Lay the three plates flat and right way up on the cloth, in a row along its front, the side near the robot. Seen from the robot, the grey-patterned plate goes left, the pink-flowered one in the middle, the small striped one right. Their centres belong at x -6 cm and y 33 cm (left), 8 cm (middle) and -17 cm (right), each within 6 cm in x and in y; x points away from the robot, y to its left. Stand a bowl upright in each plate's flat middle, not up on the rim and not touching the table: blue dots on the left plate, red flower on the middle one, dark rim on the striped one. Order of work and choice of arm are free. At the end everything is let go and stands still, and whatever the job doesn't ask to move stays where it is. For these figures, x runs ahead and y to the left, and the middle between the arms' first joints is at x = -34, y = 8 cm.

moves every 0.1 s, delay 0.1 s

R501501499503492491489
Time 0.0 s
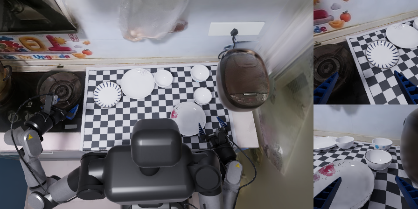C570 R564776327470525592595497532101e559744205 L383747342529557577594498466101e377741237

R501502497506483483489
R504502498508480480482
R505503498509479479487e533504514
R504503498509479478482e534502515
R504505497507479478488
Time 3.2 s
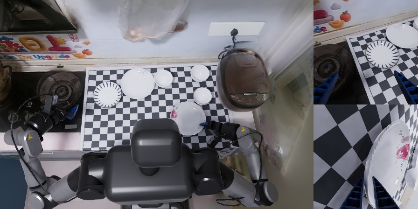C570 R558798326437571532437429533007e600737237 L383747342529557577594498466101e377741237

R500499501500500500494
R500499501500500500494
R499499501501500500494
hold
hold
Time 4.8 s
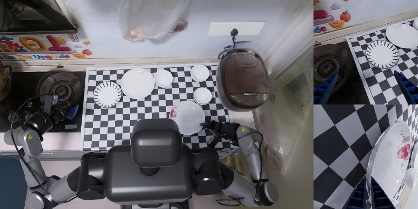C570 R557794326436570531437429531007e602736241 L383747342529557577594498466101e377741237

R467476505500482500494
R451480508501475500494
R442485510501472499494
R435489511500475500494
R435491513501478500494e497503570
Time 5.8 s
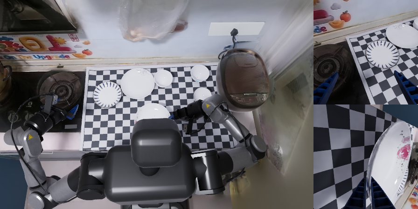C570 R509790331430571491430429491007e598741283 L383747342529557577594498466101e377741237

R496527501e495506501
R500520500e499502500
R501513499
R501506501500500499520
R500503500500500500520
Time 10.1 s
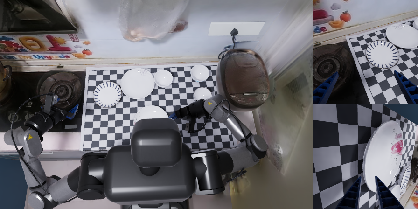C570 R511790335429571494430429495025e597741286 L383747342529557577594498466101e377741237

R445490524501509503500
R439491525502510503500
R436494525502510503500
R436496524502510503500
R437498525501510503500
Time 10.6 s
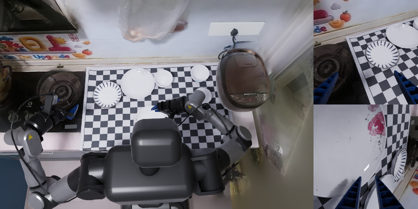C570 R482788348428568511432427509025e583749297 L383747342529557577594498466101e377741237

R437500525501510503500
R437501525501511503500
R437502524501511503500
R440503523500509502500
R444503521500509502500
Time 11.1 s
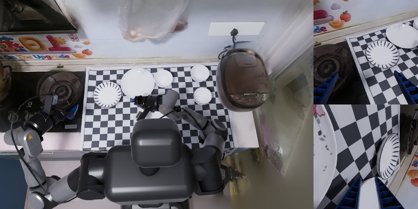C570 R452790360429565526438424522025e560756305 L383747342529557577594498466101e377741237

R467500512500505502500
R487499502
hold
hold
hold
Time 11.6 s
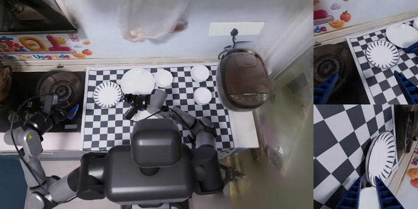C570 R443790362429564529441423525025e548757307 L383747342529557577594498466101e377741237

hold
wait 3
R492506505
R484513509
R481517509
R481518508
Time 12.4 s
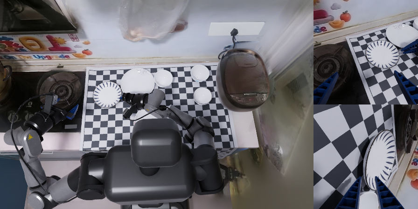C570 R438794365429564529441423525025e544757309 L383747342529557577594498466101e377741237

R486514506e490492509
R491509503e496490510
R497505503501500498475
R500503501501500499475
R500500499500500500486
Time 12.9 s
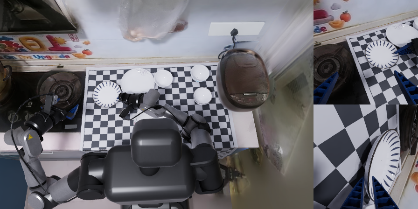C570 R434798367429564529440423525009e540754311 L383747342529557577594498466101e377741237

R500499499500500500492
R499499500500500500492
R499499500500500500492
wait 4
R500486499
R501474499
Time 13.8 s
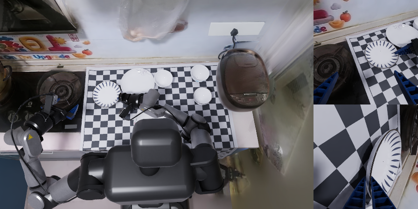C570 R434797366430565528440424526008e541754311 L383747342529557577594498466101e377741237

R509459498
R518453495
R531458490e535491504
R541466485502501501492e543494498
R551481481
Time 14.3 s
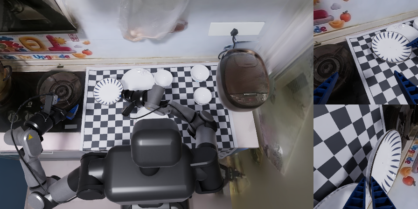C570 R446778362430565530441424525008e553750312 L383747342529557577594498466101e377741237

R555489478
R559499477500501500492
R560503477
R561507476500502500492
R561509476e551495449
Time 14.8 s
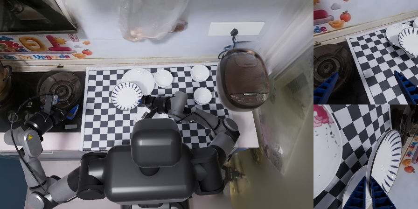C570 R475776352430564531441423525008e580748300 L383747342529557577594498466101e377741237

R562511475499502500492e549488444
R562511475
R563511476500503499492
R563512475500503499492
R562512473
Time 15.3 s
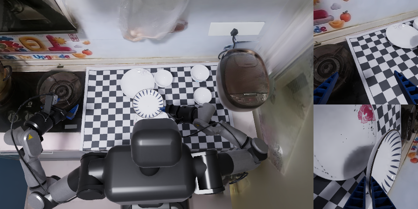C570 R505780341430563533442422526008e603736274 L383747342529557577594498466101e377741237

R564513474498502499492
R565514474498503499492e511453451
R566515474498504498492e500478444
R565514474497504499492
R564513474498504500492
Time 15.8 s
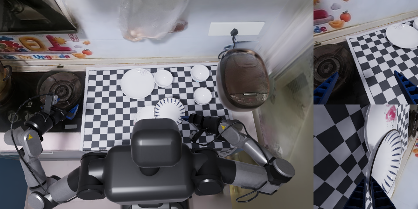C570 R536785329430564533442423526008e610718250 L383747342529557577594498466101e377741237

R563511477499504500492
R561511476499504500492
R550513481499503500492
R539516485
R520518493
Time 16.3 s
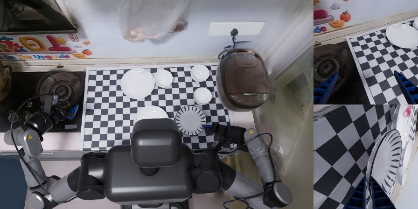C570 R563792320432564535442424529008e605722234 L383747342529557577594498466101e377741237

R507520498
R499515500
R499510500
R499504501500500500518
R500502500500500500518
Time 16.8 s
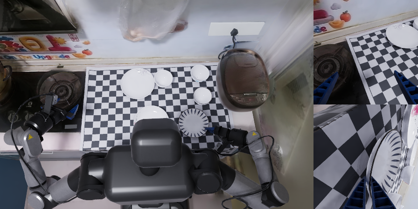C570 R564798319432564535443424529011e604726234 L383747342529557577594498466101e377741237

R500500500500500500515e498504498
hold
hold
hold
hold
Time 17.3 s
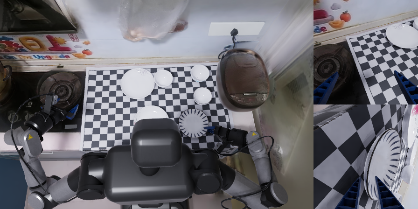C570 R564798320432564535443423529026e604726234 L383747342529557577594498466101e377741238

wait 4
R511490494 L526506508501507501490
R522480487 L551511515502514502490
R521477494496506503500 L566515519502519502485e493494517
R514479503493512506500 L567515519502519503490e491491522
R502482516489517510505 L568518517501519503485
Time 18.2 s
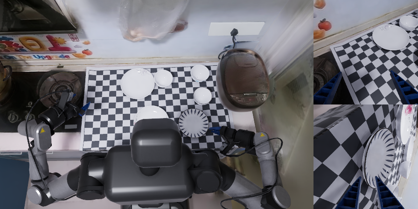C570 R571789318432563537449423538026e604722233 L405753350543556571584502447083e376742245

R493484525485522513505 L568516519502519503490
R486486530484522514505 L568516519502519503486
R484489529484522515500 L568517519502520503491
R484492530485522515500 L567517519502520502488
R484494530485522514500 L567517520502519502492
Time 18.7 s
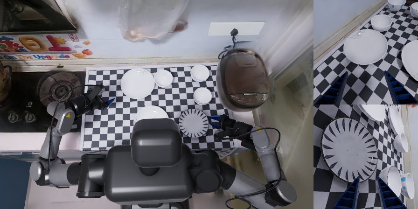C570 R565783333434558548493432573032e608715239 L438762361562557555561509421063e377743266

R484495530484522514500 L568517520502518502489
R483496530484522515500 L569517519502519503493
R484497530484523514505e509481531 L568518518502519503491
R484498529484522514505 L567518519502519502494
R484498528486520513500 L567519519502518502492
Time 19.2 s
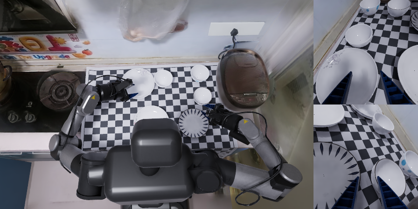C570 R557780349442558557542462582036e611706252 L471772373574558534532514406048e393746293

R485499527486520513500 L567519518501518502494
R490500515492511507500 L566519517501518503493
R496500504 L564518517501517502495
L538509510501510501500
L513501503
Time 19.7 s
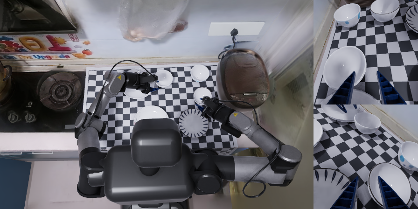C570 R553780355446560559559477577036e612700263 L500781382579560514504517402038e416744312

hold
hold
hold
R502511504 L509509500
R505521507 L518517500
R501524512 L520524500
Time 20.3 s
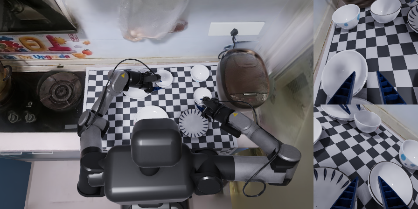C570 R554785356446560559560478577036e612702265 L503784383578561514505517402038e421743314

R495523514 L516526503
R494516512 L510521503
R496510509 L508514502
R499504506500500500464 L504506502500500500462
R500502503500500500464 L502501500500500500462
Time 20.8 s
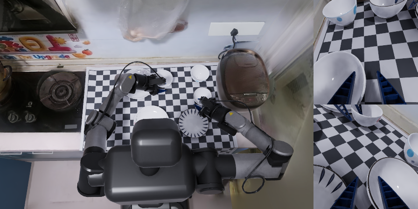C570 R552792360446560559560478577024e612710269 L508793384578561514504517402025e428744315

R500500501501500499477 L501499500500500500476
R500501500500500499493 L500500500500500500494
R500500499500499500493 L500500500500500500494
R500500500500499500493 L500499500500500500493
hold
